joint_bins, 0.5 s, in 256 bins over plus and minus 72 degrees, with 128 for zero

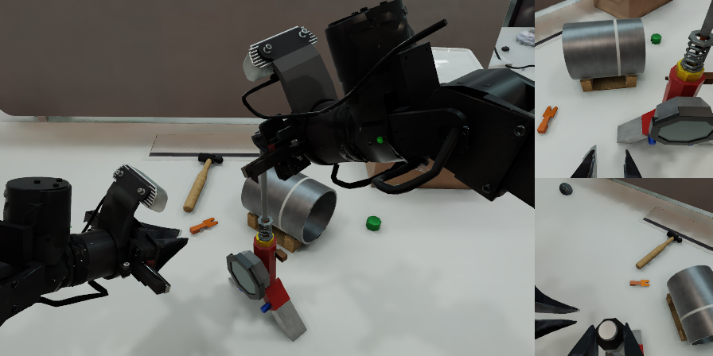R joints 40 91 98 -36 -2 -4, 365 2 330, 65 57 -50, 67 -74 2, 18. L joints -15 75 43 5 27 15, 357 126 171, 64 -65 -42, -71 -70 0, 18. Camera -43 1 606, 77 0 -63, 0 -100 0

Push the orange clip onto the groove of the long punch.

128 127 121 133 128 128 0 128 128 128 128 128 128 52
